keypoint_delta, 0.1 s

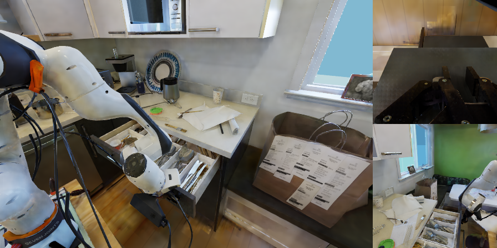R -80 640 402, 21 94 29, -81 1 58, 28. Camera 535, -1 53 85, 100 2 0

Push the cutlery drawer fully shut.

R545511564506491522512490516
